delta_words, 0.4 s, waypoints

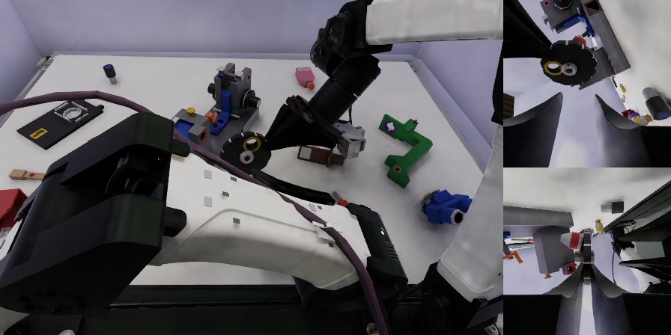R 45 358 356, -57 77 -29, 23 -20 -95, 9. L 19 371 273, -22 26 94, -30 90 -32, 43. Camera 483, 2 76 65, 100 -3 0

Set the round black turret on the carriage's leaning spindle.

R right 63 up 42 away 59 tipaway 22 ccw 13 tipright 2 close 9 L tipaway 0 open 1
